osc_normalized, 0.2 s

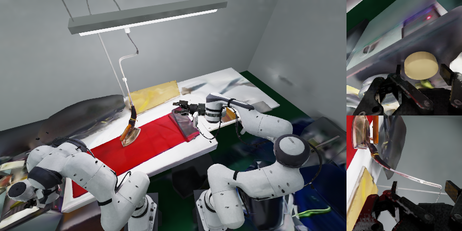R 542 -19 362, 24 97 -9, -8 11 99, 88. L 99 933 31, 6 42 -91, -99 14 0, 74. Camera -108 -2 1089, 63 -1 -78, -5 -100 -3

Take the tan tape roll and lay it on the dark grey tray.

[0.000, 0.000, 0.000, 0.000, 0.000, 0.000, -1.00, 0.010, 0.006, 0.271, 0.002, -0.005, -0.003, -0.99]
